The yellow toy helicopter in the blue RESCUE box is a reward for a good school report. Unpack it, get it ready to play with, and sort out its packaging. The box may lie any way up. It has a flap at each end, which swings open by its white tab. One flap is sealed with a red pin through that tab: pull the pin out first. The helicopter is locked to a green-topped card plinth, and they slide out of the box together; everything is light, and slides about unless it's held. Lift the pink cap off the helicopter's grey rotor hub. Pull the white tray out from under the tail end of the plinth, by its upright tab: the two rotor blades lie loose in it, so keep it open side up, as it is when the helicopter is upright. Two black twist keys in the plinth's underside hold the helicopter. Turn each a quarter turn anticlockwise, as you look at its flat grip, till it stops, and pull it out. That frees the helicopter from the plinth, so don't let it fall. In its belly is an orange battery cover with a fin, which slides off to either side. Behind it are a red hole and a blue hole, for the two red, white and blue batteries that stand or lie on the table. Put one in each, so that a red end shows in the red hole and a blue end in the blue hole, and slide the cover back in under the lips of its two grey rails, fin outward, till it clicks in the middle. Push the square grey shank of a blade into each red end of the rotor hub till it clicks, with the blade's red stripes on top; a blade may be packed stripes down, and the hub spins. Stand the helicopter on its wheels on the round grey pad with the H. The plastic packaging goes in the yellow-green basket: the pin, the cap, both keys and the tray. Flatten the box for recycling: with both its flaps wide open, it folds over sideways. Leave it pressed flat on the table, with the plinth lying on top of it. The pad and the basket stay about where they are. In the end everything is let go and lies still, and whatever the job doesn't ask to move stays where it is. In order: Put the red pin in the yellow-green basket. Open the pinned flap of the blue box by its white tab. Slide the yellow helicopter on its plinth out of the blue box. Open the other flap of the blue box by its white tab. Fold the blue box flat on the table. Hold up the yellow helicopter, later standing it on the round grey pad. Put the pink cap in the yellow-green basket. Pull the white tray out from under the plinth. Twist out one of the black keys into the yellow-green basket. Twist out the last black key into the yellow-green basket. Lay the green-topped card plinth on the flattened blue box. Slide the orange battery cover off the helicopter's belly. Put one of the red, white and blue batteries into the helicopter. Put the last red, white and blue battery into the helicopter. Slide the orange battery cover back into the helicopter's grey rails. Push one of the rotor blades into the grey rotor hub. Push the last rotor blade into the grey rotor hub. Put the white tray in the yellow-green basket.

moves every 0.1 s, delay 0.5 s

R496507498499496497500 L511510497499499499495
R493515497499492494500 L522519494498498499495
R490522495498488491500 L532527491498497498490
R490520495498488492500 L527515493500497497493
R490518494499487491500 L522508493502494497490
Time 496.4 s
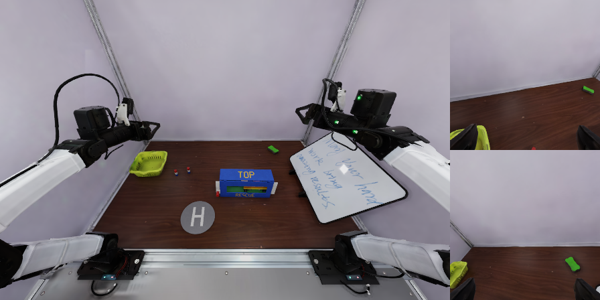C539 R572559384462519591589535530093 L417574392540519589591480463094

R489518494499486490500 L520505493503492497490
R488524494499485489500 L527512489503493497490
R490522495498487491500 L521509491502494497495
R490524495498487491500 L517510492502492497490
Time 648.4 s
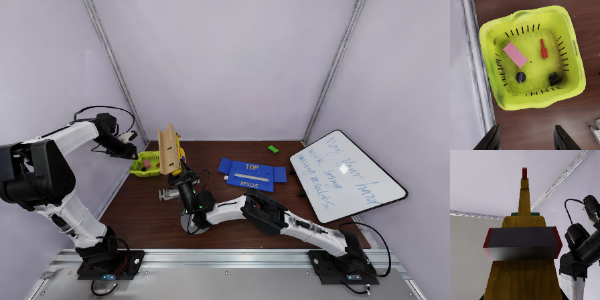C539 R448603365462441571411544489044 L380618392505590542599500488056

L537448472511478489505
L537457477512481489500
L533468482512483490500
L529478486511484491500
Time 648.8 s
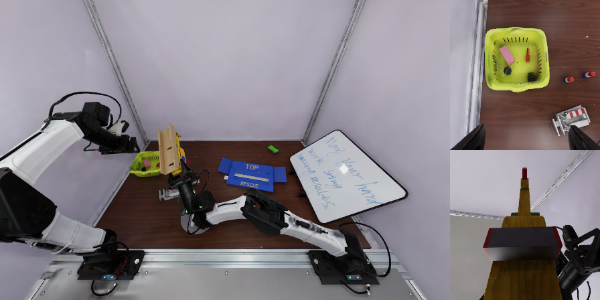C539 R448603365462441571411544489044 L391600380504584554599491506083

L517487492508486494500
L519493495510487493500
L522497496512488493500
L533498493515491492500
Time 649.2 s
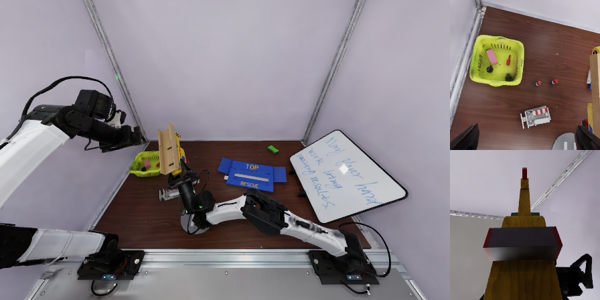C539 R448603365462441571411544489044 L405586372506576564597479515091

L523495498513492494500
L521497500515490493500
L520501502516490493500
L526506498516492493500
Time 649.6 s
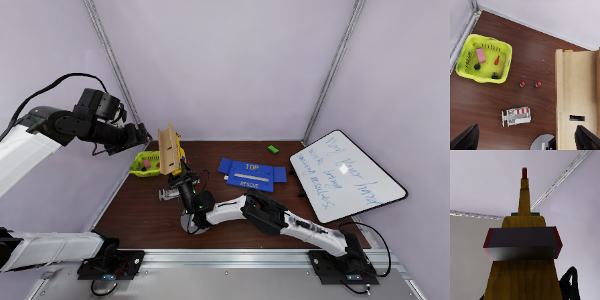C539 R448603365462441571411544489044 L416581366508569572593469521091

L522502499515493493500
L514499508514491493500
L509499512512491494500
L508501514510492496500
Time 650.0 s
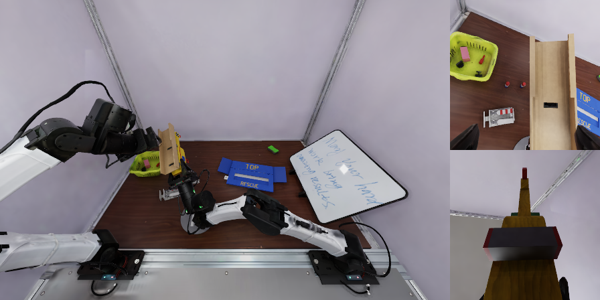C539 R448603365462441571411544489044 L426582362511561578590460518091

L506500511508494498500
L504500512506495499500
L502503512504496500500
L501506513503497501500
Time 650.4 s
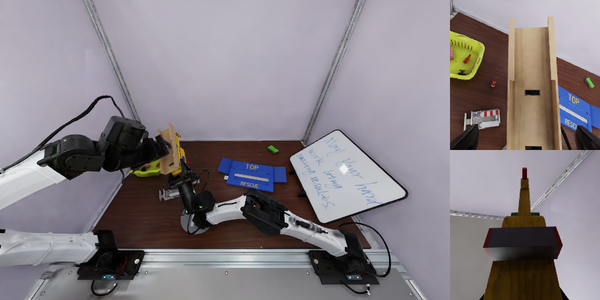C539 R448603365462441571411544489044 L434585360514553584588454515091

L499508514502497502500
L499509514502497502500
L501508513501498503500
L503507509501500503500
